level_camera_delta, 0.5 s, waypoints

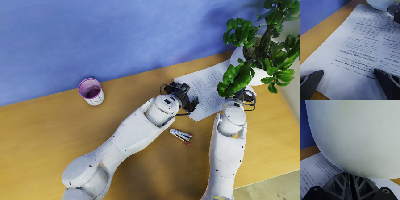R 375 893 429, 33 38 86, 93 0 -36, 0. L 163 900 379, 53 64 56, 72 0 -69, 80. Camera 911, 0 93 36, 100 0 0

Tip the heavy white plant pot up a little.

R502492501500500500500 L500504498499500501500
